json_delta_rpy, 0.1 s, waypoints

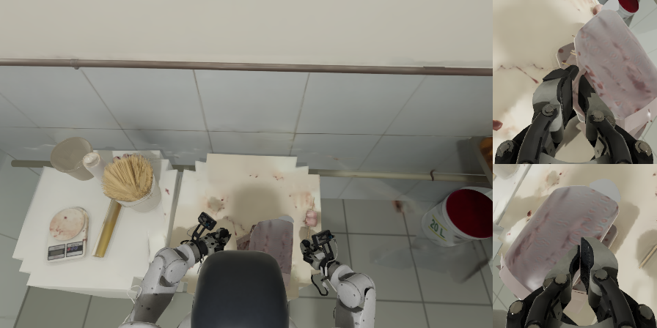R 339 -210 211, 65 59 -47, 45 -80 -39, 0. L 362 68 211, 53 -70 -48, -59 -71 39, 0. Camera 78 -26 1319, 47 3 -88, 4 -100 -1

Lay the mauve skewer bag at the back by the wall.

{"right": {"position": {"x": -14.4, "y": 0.0, "z": -17.0}, "rotation": {"roll": 2.5, "pitch": 0.9, "yaw": 1.5}}, "left": {"position": {"x": -13.6, "y": -34.8, "z": -16.5}, "rotation": {"roll": -2.8, "pitch": 1.3, "yaw": -3.1}}}
